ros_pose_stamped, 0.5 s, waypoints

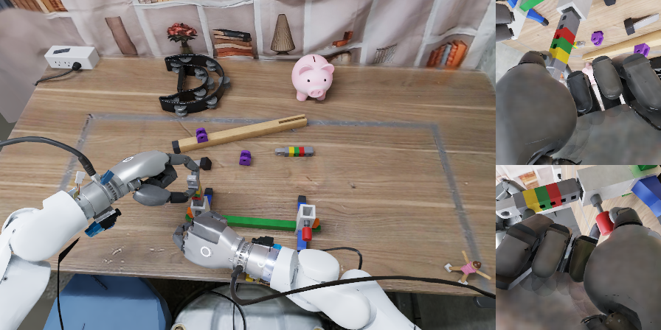R 382 119 96, 73 31 -61, -5 -87 -50, 19, tips -35 -151 232, -35 -178 232, -9 -140 134, 11 -142 126, 27 -153 114. L 437 117 185, -2 -71 -70, 100 -3 1, 18, tips -37 155 225, -38 181 226, -13 148 138, 9 151 137, 24 157 119. Camera 111 -3 786, 53 2 -85, 3 -100 0
right_pose: {position: {x: 0.3820, y: 0.1188, z: 0.0956}, orientation: {x: -0.889, y: 0.126, z: -0.377, w: 0.227}}
right_gripper: {position: 0.0187}
right_thumb: {thumb_x: -0.0349, thumb_y: -0.1506, thumb_z: 0.2319}
right_index: {index_x: -0.0348, index_y: -0.1782, index_z: 0.2322}
right_middle: {middle_x: -0.0086, middle_y: -0.1399, middle_z: 0.1340}
right_ring: {ring_x: 0.0111, ring_y: -0.1421, ring_z: 0.1262}
right_little: {little_x: 0.0272, little_y: -0.1527, little_z: 0.1139}
left_pose: {position: {x: 0.4369, y: 0.1173, z: 0.1847}, orientation: {x: 0.663, y: 0.641, z: -0.275, w: 0.271}}
left_gripper: {position: 0.0181}
left_thumb: {thumb_x: -0.0372, thumb_y: 0.1547, thumb_z: 0.2252}
left_index: {index_x: -0.0375, index_y: 0.1812, index_z: 0.2261}
left_middle: {middle_x: -0.0130, middle_y: 0.1484, middle_z: 0.1383}
left_ring: {ring_x: 0.0090, ring_y: 0.1508, ring_z: 0.1373}
left_little: {little_x: 0.0240, little_y: 0.1573, little_z: 0.1194}

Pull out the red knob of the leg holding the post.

right_pose: {position: {x: 0.3824, y: 0.1186, z: 0.0959}, orientation: {x: -0.889, y: 0.126, z: -0.377, w: 0.226}}
right_gripper: {position: 0.0000}
right_thumb: {thumb_x: -0.0349, thumb_y: -0.1505, thumb_z: 0.2320}
right_little: {little_x: 0.0271, little_y: -0.1528, little_z: 0.1138}
left_pose: {position: {x: 0.4370, y: 0.1171, z: 0.1749}, orientation: {x: 0.663, y: 0.641, z: -0.274, w: 0.271}}
left_gripper: {position: 0.0000}
left_thumb: {thumb_x: -0.0372, thumb_y: 0.1546, thumb_z: 0.2253}
